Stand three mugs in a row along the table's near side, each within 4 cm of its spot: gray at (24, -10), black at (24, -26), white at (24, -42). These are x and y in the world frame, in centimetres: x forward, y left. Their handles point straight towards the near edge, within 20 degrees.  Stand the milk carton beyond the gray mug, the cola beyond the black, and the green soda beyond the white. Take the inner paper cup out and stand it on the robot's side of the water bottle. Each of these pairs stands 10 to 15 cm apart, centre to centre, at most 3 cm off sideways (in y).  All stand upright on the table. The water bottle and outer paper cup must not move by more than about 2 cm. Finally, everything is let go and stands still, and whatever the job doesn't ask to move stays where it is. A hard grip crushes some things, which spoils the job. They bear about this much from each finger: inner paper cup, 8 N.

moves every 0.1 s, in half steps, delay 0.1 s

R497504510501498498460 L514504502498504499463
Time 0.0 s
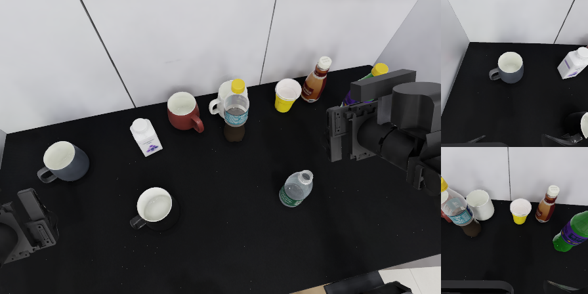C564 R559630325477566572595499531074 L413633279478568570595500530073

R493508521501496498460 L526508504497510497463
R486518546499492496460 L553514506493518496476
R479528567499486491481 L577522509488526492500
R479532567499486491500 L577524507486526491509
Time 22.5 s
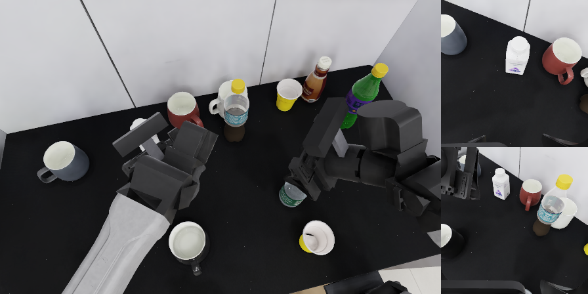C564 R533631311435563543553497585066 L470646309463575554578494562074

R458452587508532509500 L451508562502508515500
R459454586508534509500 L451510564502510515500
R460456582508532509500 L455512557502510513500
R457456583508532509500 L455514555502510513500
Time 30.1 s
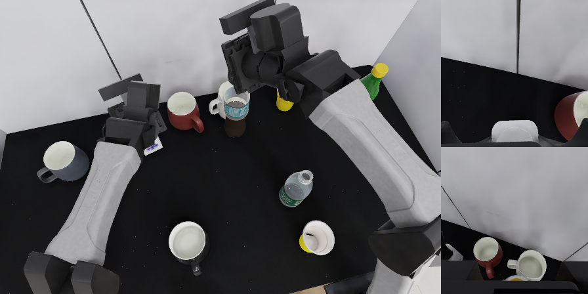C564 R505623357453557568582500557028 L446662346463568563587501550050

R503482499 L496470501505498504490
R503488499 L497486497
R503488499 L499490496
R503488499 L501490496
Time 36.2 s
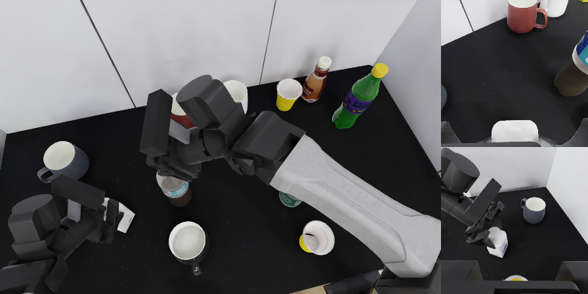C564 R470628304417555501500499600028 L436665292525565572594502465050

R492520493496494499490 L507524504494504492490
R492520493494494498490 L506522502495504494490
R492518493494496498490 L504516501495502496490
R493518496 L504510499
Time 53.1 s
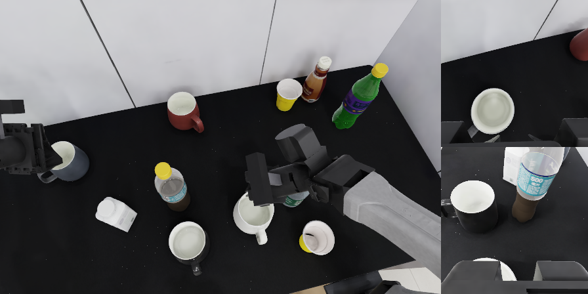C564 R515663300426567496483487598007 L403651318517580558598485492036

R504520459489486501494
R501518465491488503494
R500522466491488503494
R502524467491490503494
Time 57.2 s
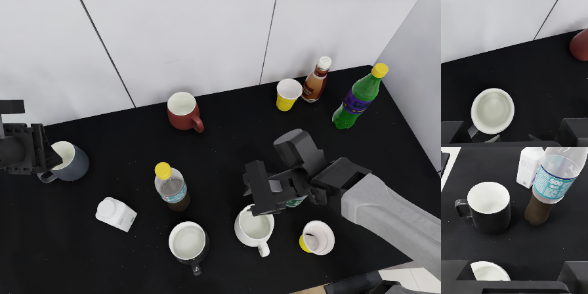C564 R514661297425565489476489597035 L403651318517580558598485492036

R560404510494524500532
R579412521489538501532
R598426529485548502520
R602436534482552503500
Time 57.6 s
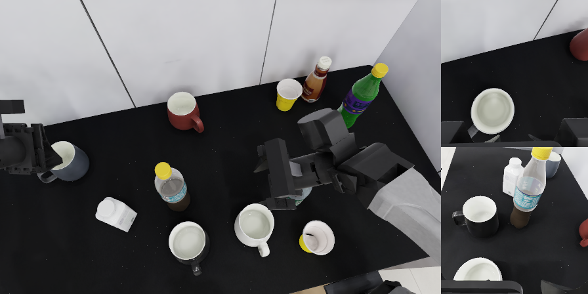C564 R523645303422562502492487599067 L403651318517580558598484492036

R602440536484552505500
R600440535485550508500
R589446530487546508500
R580450527487542508500
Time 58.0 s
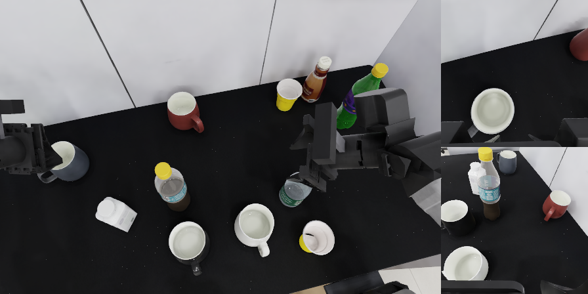C564 R538635314423559523520489597066 L403651318517580558598484492036

R566462516487534507500
R565466518489534507500
R566468523489536507500
R564474522489534507500
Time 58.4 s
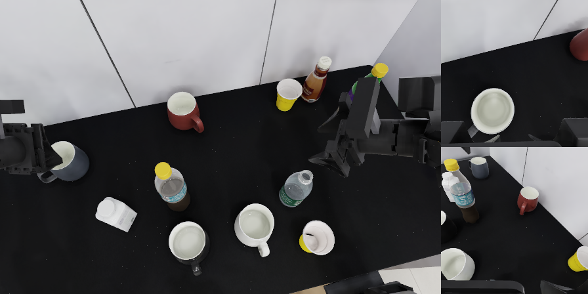C564 R549628320426557536538491592066 L403651318517580558598484492036

R565474527489536507500
R567478534489538507500
R563488532487536507500
R567494540488538505500
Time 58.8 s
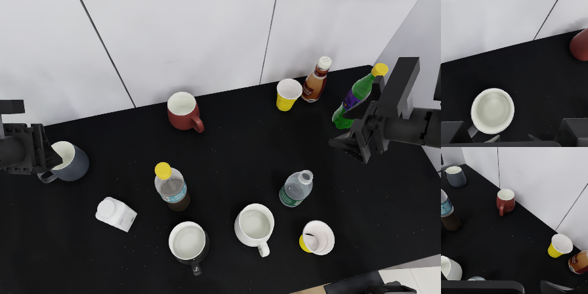C564 R559622326431554549554493584066 L403651318517580558598484492036

R571494547488540505500
R567494548491540503500
R571492556493542502500
R572492558495542503500
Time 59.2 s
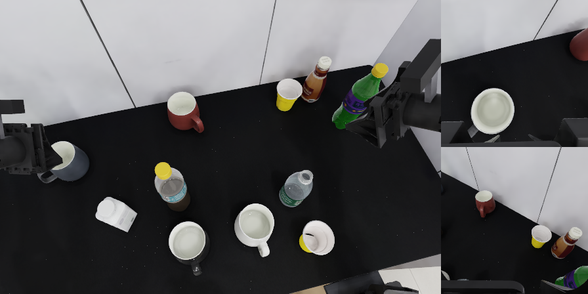C564 R567621332439554557566497575066 L403651318517580558598484492036

R570492558496540501500
R573494563496542501500
R575496563494544500500
R569496559495542503500
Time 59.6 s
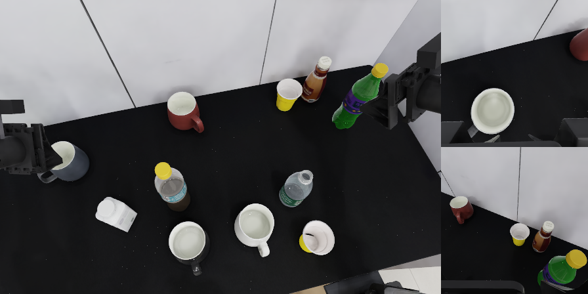C564 R577618342451555568580498560066 L403651318517580558598484492036

R568500557495542503500
R562502549495538503500
R555502545495534503500
R546504533496528501500
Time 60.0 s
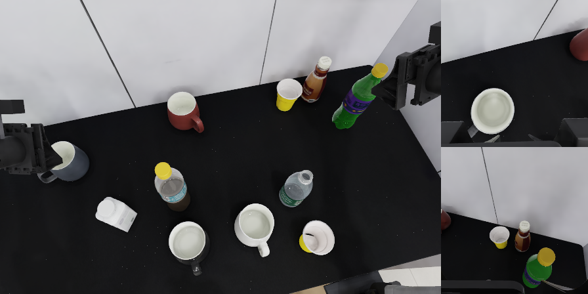C564 R584617351461555574588499547066 L403651318517580558598484492036

R542506528497524501500
R537508522497522501500
R535508521497520501500
R533508523497518501500
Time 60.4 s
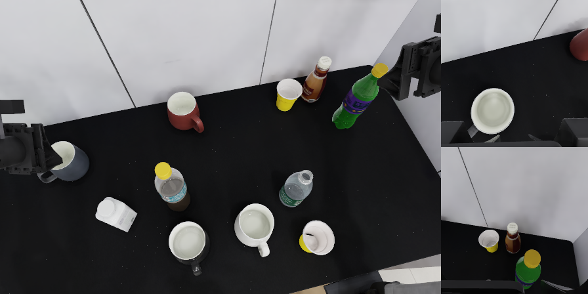C564 R588617354467555577592499539066 L403651318517580558598484492036

R531506520497516501500
R529508520497516501500
R530510518499516502500
R528512517499514502500
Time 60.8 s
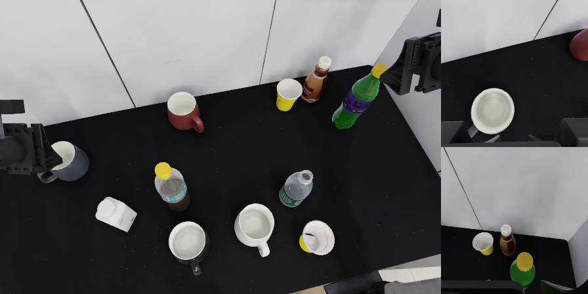C564 R589617356470555578594500535066 L403651318517580558598484492036

R526512512497512501500
R520516508496510501500
R517516505496508501500
R518514503496508501500
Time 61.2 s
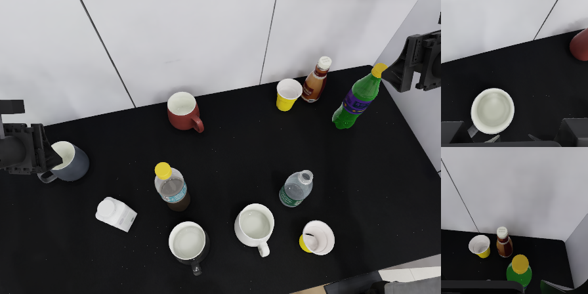C564 R590617358472554579594500534066 L403651318517580558598484492036

R516512503497508501500
R516512503496506501500
R514512502496506501500
R510512501
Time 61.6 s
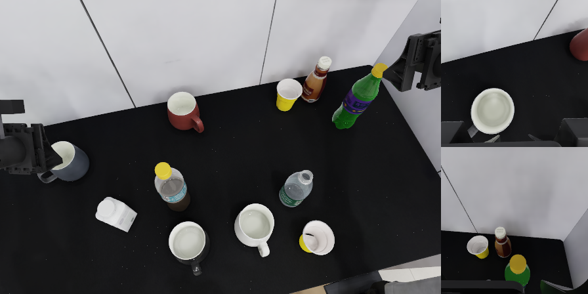C564 R592617358473554580595500532066 L403651318517580558598484492036

R504508499
hold
hold
hold
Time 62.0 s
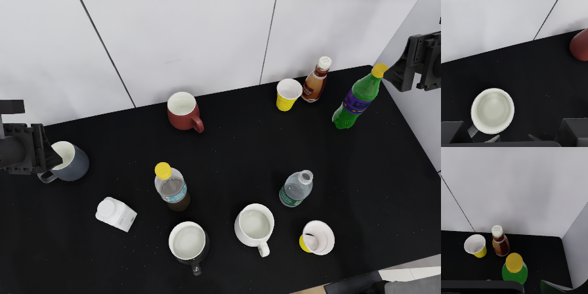C564 R593619358475555579595501530066 L403651318517580558598484492036

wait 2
R497506503 L501506509
R495512511 L505510518
R490530526 L510534537
R486542539 L512554550
R485546541 L512560554
R482544538 L506562548
R481534534 L498554539
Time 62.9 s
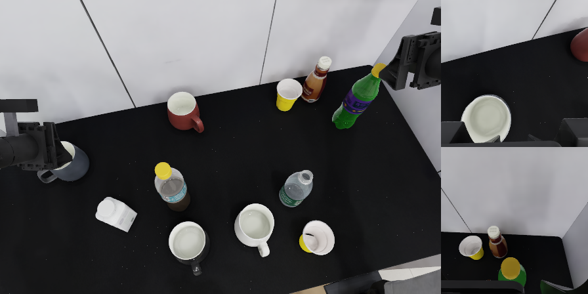C564 R593624362475556579596501529066 L405657322519580557598483491036

R484524531 L494548532505496504500
R485520527 L494550527
R485522522 L497550522
R485522521 L495542522
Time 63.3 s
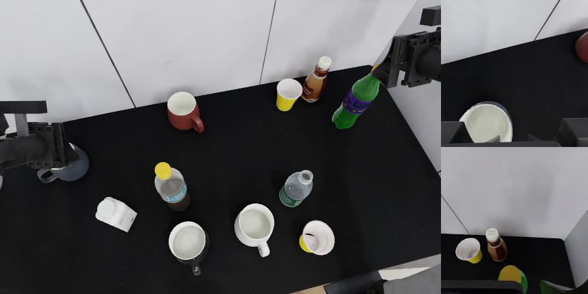C564 R592626366476555580596501529066 L406663325519579558598483491036

R484522518 L496540520
R484522516 L497540516
R484520516 L498542514
R486520517 L498544512
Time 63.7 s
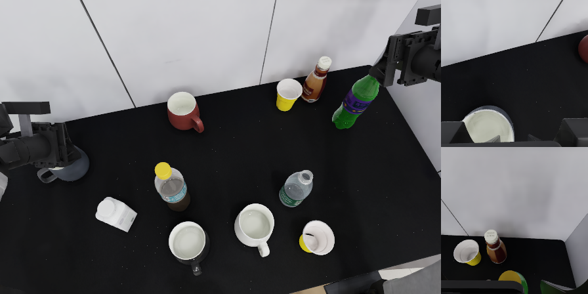C564 R591628368476555580596501529066 L406665327519578560598484490036

R487518515 L498540512
R486516512 L497538510
R486512510 L498532508
R487508508 L498530506
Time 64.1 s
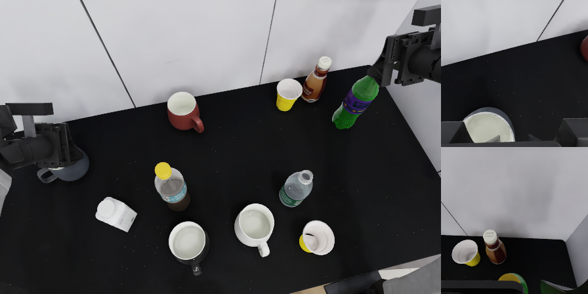C564 R591629369476556579596501529066 L406667327519578560598484490036

R487508508 L498528506
R487510507 L496528505495498503500
R489510507 L499524504
R492508504 L497516501
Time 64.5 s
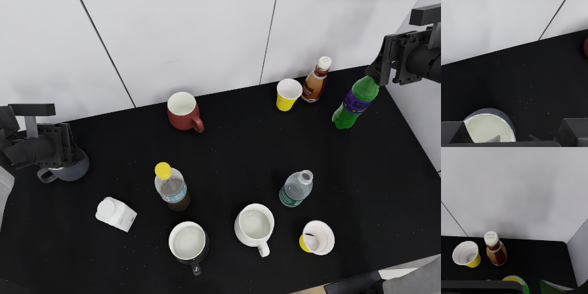C564 R589629370475555580595500530066 L406670328518579558598484491036

R497506501 L497502503
R501504498 L497494503
L499492504
L499492504
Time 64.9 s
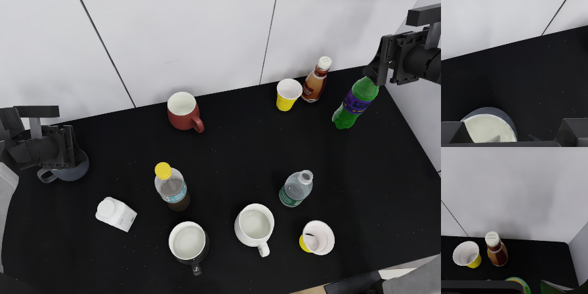C564 R589630370475555579595501530066 L405671328517580558598485492036

L499492502
L499492502
L499492502
L499492502
L499492502
L499494502
R500500500500500500460 L499494502502500501464
R500500500500500500460 L499492502502500501464
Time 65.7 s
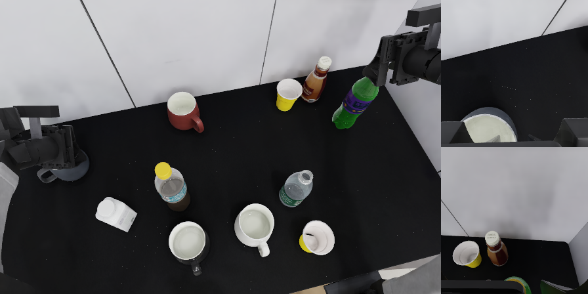C564 R589630370475555579595501530059 L405671328517580558598485492030

R500494500500500500460 L499488502502500501477
R500488500500500500470 L497482501
R500474500500500500474 L497468501
R501460498500500500474 L497454501
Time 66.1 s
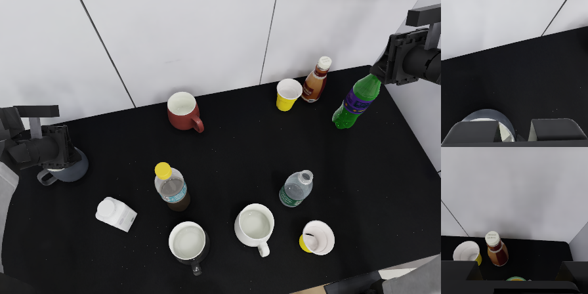C564 R589630370475556579595501530028 L406671327518580557598484492005

R501446498503500499474 L496444505
R501432498 L496442505
R499428502509498499490 L497454501
R500424506513498500490 L499468497
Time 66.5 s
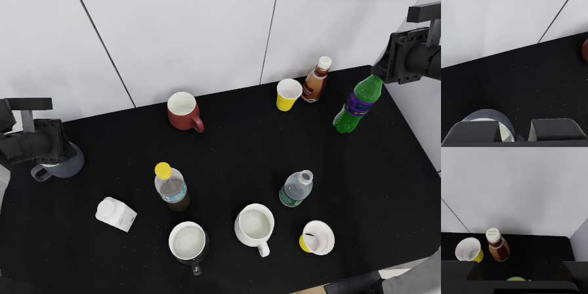C564 R589629369475560576596503529028 L405662329517579559599485492005

R500432508515498498490 L499486496
R500442508515498498490 L499496496
R500448508515498498490
R499448510515498498490 L497494503
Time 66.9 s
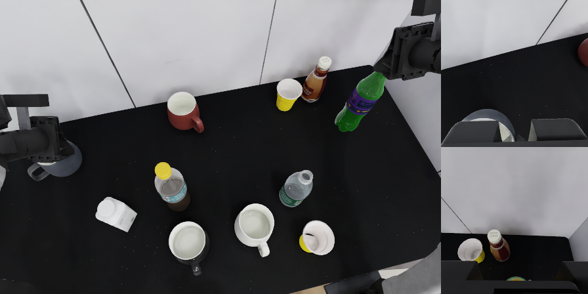C564 R589627368475561575596504529028 L406661328517580557598484492005

R500446513517498499490 L496492505
R500446513517498499490 L496490505
R500448513517498499490 L496490505
R499460510513498498490 L496490505
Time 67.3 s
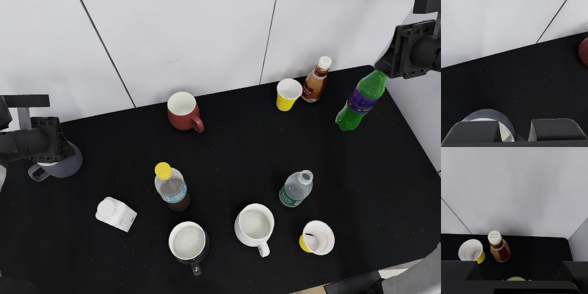C564 R589624369475559577596502529028 L406662328518580557598484492005

R498474506511498499490 L499490504
R499484504506498500490 L497494503
R499488504
R497490501
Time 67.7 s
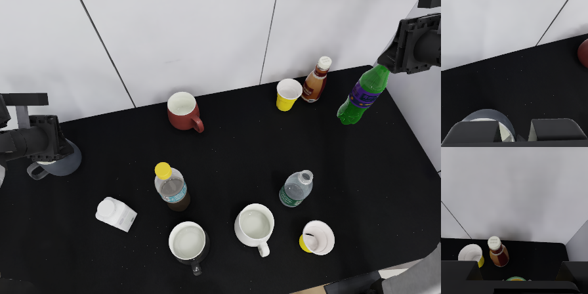C564 R589622370475557578596502529028 L405660328517580558598485492005

R497490501
R499490502
R500492500
R500492500
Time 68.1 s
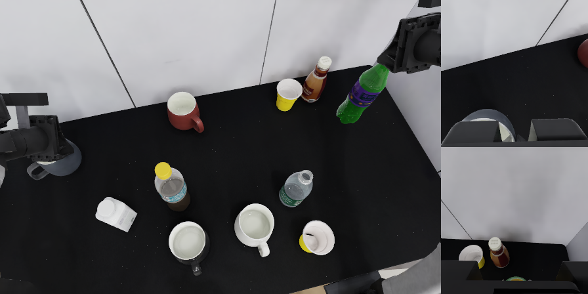C564 R589621370475556579595502530028 L405660328517580558598485492005

R500492500
R501494498
R501494498
hold
hold
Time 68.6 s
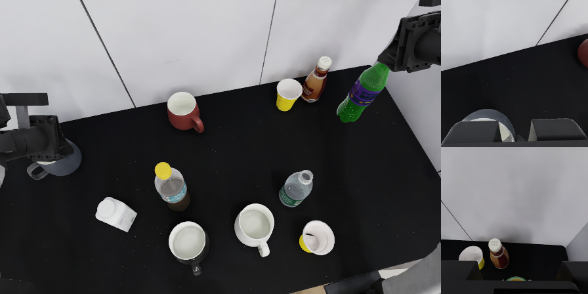C564 R589621370475556579595501530028 L405660328517579558598485492005

R488500490 L502500494500496500496
R478500483 L501500490500494500496
R456500467500504500490 L503500476501486498496
R435506454500506500490 L504488461503480499496
R437510455498508499490 L503468465506478502496
R436510457497510501490 L501448471511474504496
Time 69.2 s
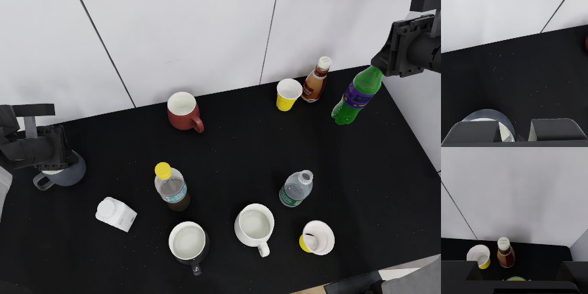C564 R580619364473555579595500532028 L407668321516583553598482498005

R445512462497514501490 L497440476517470505496
R454518465498516499490 L499448470515470505496
R448518459496516501490 L502460459511466504496
R444518457496516501490 L504468455510464503496
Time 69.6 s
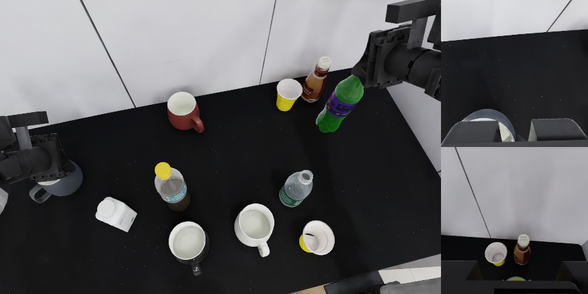C564 R569619358474555580595500531028 L407664316507582557598484510005

R449516461498516499490 L506474456508464502496
R448518459498518499490 L509472450508462502496
R449518457498518499490 L510470447510460503496
R455518463496518499490 L513470445510460503496
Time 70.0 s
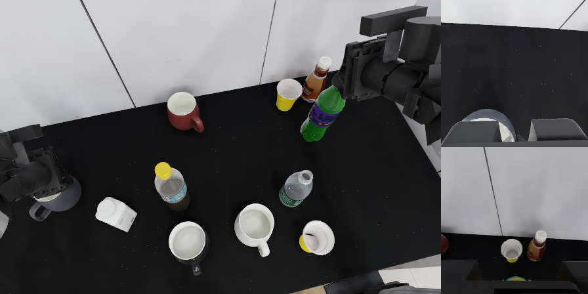C564 R557618350475554580596500529028 L408664307497582557595485526005

R452518460496518499490 L515472438508458502496
R452522460496520499490 L516474434510456503496
R456526459494520498490 L516480434508460502496
R455526457494520498490 L521484427506460502496
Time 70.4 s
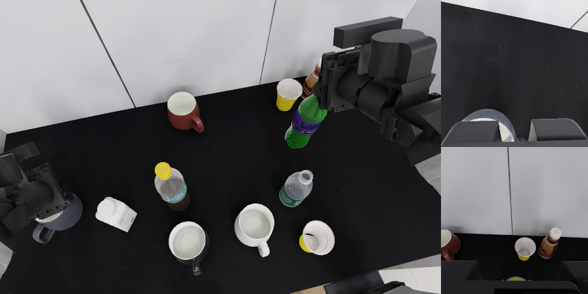C564 R545617344476553581596500528028 L412662295486581556590486542005

R457526457495522496490 L525484428506458502496
R463530457493522496490 L527488427506460502496
R462532453491522495490 L534490425506460502496
R463534451492522493490 L539496422504460501496
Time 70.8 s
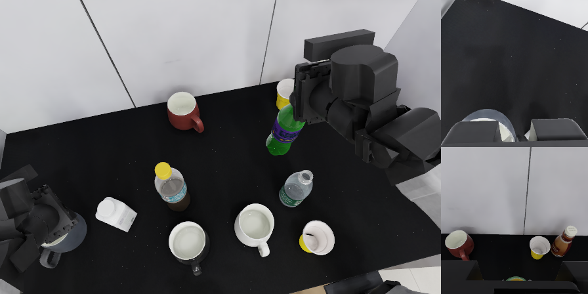C564 R535616338477552582596501526028 L416660286478580556583486554005

R466532454492522491490 L538500424499460502496
R462530455492522491490 L551506430497460501496
R461528458494524492490 L558512434496458501496
R463526465494524492490 L559516439496458501496
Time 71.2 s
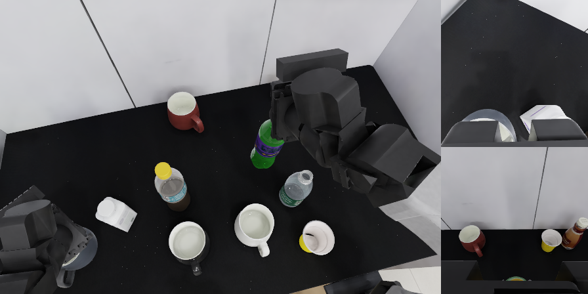C564 R524617328479552583597502524028 L427658277469578554574485565005

R460534468495524490490 L560522448496458501496
R461542469493524489490 L557522459495456503496
R470544474493524487490 L548522467495460503496
R477550478494522486490 L539524477494462505496
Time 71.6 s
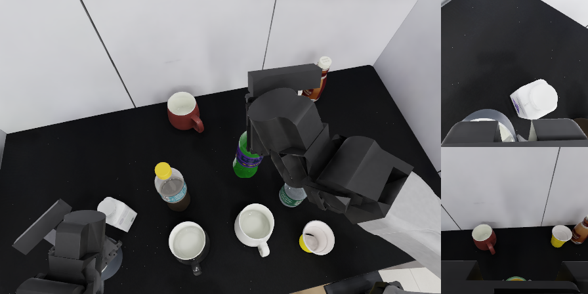C564 R513617322480552583598504521028 L441661273464579549566484574005

R488550484496522486490 L529518488496464505496
R497550491498522485490 L522506496500466506496
R506552495498520485490 L511508497501472504496
R512554502498518485490 L500514494501476504496
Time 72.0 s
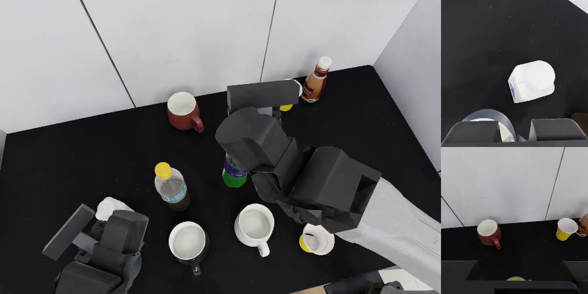C564 R509620318483553583598504517028 L448664273459580544557485581005

R517556505498518485490 L491518489498482506496
R518558508498516485490 L489516488498486508496
R517560507497514482490 L490518486496490507496
R513558506498512485490 L488522486495492509496
